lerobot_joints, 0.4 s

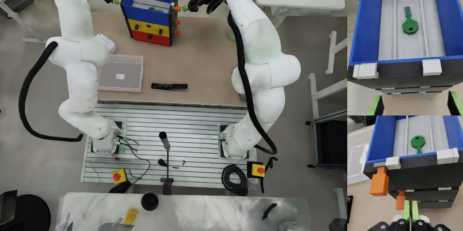R joints 50 14 -37 -98 62 109 -79, 594 -53 275, -2 78 -63, 95 -17 -24, 1. L joints -29 33 51 -72 -63 76 118, 657 286 264, -11 -66 -74, -99 17 0, 82. Camera -173 -29 1164, 22 1 -98, 4 -100 0
{"right_j1.pos": 49.7, "right_j2.pos": 14.2, "right_j3.pos": -37.1, "right_j4.pos": -97.9, "right_j5.pos": 61.8, "right_j6.pos": 108.8, "right_j7.pos": -79.1, "right_grip.pos": 1, "left_j1.pos": -28.7, "left_j2.pos": 33.2, "left_j3.pos": 51.1, "left_j4.pos": -72.5, "left_j5.pos": -63.2, "left_j6.pos": 75.6, "left_j7.pos": 117.8, "left_grip.pos": 100}

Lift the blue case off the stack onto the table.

{"right_j1.pos": 48.7, "right_j2.pos": 17.1, "right_j3.pos": -36.2, "right_j4.pos": -94.6, "right_j5.pos": 63.5, "right_j6.pos": 107.1, "right_j7.pos": -78.2, "right_grip.pos": 0, "left_j1.pos": -28.8, "left_j2.pos": 33.2, "left_j3.pos": 51.2, "left_j4.pos": -72.5, "left_j5.pos": -63.2, "left_j6.pos": 75.5, "left_j7.pos": 117.8, "left_grip.pos": 100}
